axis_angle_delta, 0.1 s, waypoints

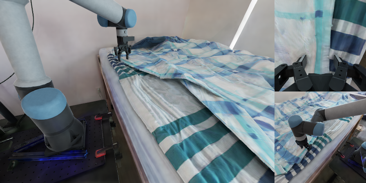R 400 -386 226, 0 0 -100, -34 94 0, 59. Camera -380 -212 466, 77 -29 -57, -34 -94 1

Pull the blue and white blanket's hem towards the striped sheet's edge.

position: -0.2 0.1 -0.6; rotation: 0.27 0.85 -0.46 0.4; gripper: 6.0
